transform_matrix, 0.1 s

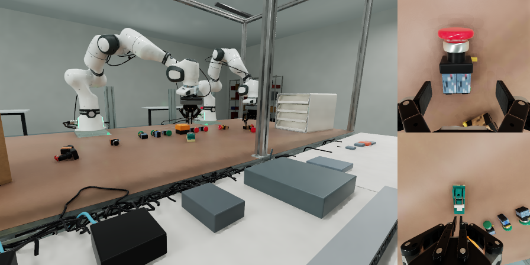R 513 -67 107, -23 14 -96, -52 -85 0, 13. L 549 484 34, 0 -1 -100, -74 -68 1, 81. Camera 1474 -734 245, -78 60 -17, 61 80 1
right matrix: 0.824 -0.519 -0.227 0.513 -0.500 -0.855 0.139 -0.067 -0.266 -0.001 -0.964 0.107; gripper: 0.013
left matrix: 0.676 -0.737 -0.002 0.549 -0.737 -0.676 -0.006 0.484 0.003 0.006 -1.000 0.034; gripper: 0.081

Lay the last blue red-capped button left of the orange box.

right gripper: 0.012
left matrix: 0.672 -0.740 0.006 0.559 -0.740 -0.672 -0.008 0.484 0.010 0.001 -1.000 0.023; gripper: 0.082
